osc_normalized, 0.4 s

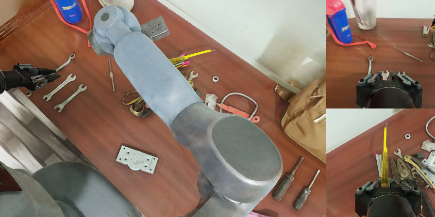R 551 101 74, 42 0 -91, -44 -87 -21, 19. L 303 324 70, 72 1 -70, 0 -100 0, 23. Camera 228 -202 751, 29 26 -92, 67 -74 0

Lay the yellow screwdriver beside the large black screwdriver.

[-0.006, -0.010, -0.004, 0.000, 0.002, -0.002, 1.00, 0.000, 0.000, 0.000, 0.000, 0.000, 0.000, 0.52]
